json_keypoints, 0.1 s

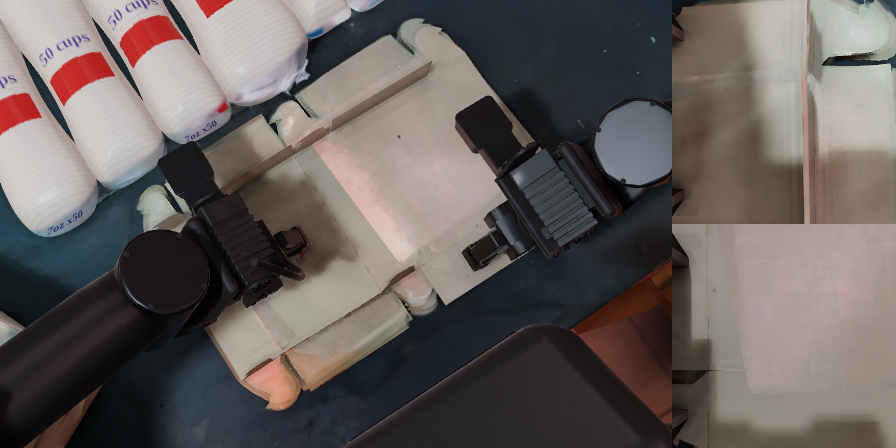R 234 -236 5, 0 -1 -100, 0 -100 1, 96. L 352 44 2, 0 0 -100, 0 -100 0, 99. Camera 165 50 1074, 17 -11 -98, -53 -85 0
{"right": {"points": [234.1, -233.9, 124.8, 234.2, -177.9, 4.0, 234.5, -293.4, 5.6]}, "left": {"points": [351.9, 44.9, 122.1, 352.7, -14.9, 2.3, 352.3, 103.8, 1.8]}}

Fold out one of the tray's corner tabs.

{"right": {"points": [235.0, -231.8, 121.8, 235.0, -174.2, 1.6, 235.5, -290.2, 2.0]}, "left": {"points": [351.6, 45.1, 125.4, 352.4, -12.9, 5.4, 351.8, 103.3, 5.5]}}
